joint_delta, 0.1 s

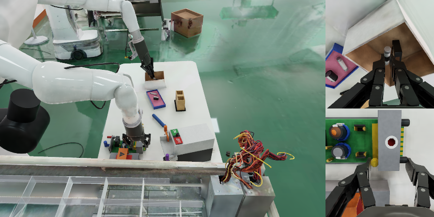R joints 98 -78 -85 32 -89 -67 16, 463 -84 37, 2 26 -97, 100 3 3, 54. L joints -89 41 71 -35 79 58 147, 469 474 67, 32 -13 -94, 45 89 4, 8. Camera 623 -801 876, -5 77 -64, 100 6 -1

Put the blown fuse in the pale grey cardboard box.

R500500500500500500500488 L525556477615472485586492
